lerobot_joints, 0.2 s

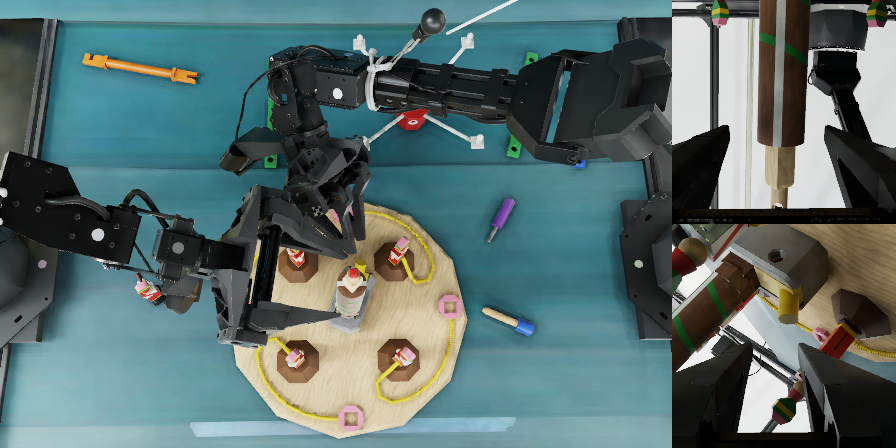R joints -19 49 -32 41 111 -3, 22 -12 91, -75 -32 -58, 67 -39 -63, 27. L joints -5 -6 43 12 -12 166, -52 14 189, -12 -90 -42, 99 -11 -4, 55. Camera -160 12 775, 28 -1 -96, 0 -100 1
{"right_j1.pos": -18.8, "right_j2.pos": 49.2, "right_j3.pos": -32.3, "right_j4.pos": 40.7, "right_j5.pos": 110.6, "right_j6.pos": -2.7, "right_grip.pos": 38, "left_j1.pos": -5.2, "left_j2.pos": -6.4, "left_j3.pos": 42.9, "left_j4.pos": 12.1, "left_j5.pos": -12.0, "left_j6.pos": 166.0, "left_grip.pos": 80}

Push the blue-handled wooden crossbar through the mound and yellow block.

{"right_j1.pos": -22.0, "right_j2.pos": 44.3, "right_j3.pos": -28.4, "right_j4.pos": 43.4, "right_j5.pos": 108.4, "right_j6.pos": -2.7, "right_grip.pos": 40, "left_j1.pos": -6.7, "left_j2.pos": -13.2, "left_j3.pos": 45.5, "left_j4.pos": 15.6, "left_j5.pos": -6.4, "left_j6.pos": 160.1, "left_grip.pos": 80}
